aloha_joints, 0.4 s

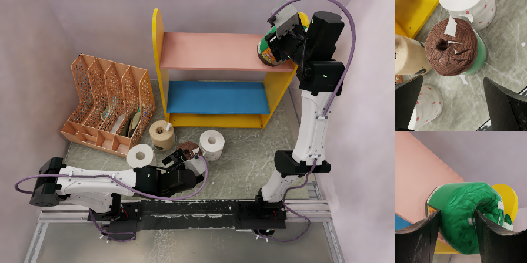R joints 2 101 149 -60 -13 -39, 415 -281 531, 95 24 -19, 31 -75 58, 47. L joints -87 71 51 -28 -45 -7, 138 22 173, 73 -42 -54, -67 -61 -43, 85. Camera -175 -5 946, 52 -3 -86, -1 -100 3
[-1.516, 1.239, 0.887, -0.488, -0.779, -0.128, 0.95, 0.033, 1.756, 2.605, -1.056, -0.220, -0.680, 0.52]

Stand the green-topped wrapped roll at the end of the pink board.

[-1.447, 1.356, 0.865, -0.262, -0.808, 0.022, 0.94, 0.023, 1.717, 2.494, -0.972, -0.229, -0.683, 0.03]
